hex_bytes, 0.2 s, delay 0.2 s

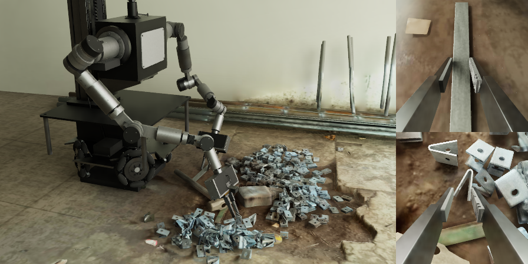R 146 898 1529, 38 89 -23, -52 0 -86, 24. L 35 893 1944, -27 77 -58, -90 0 43, 24. Camera 910, 0 34 94, 100 0 0

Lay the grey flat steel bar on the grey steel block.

8A87B870F86781C733FFF9317AB6D37FB7EE7DBFFF
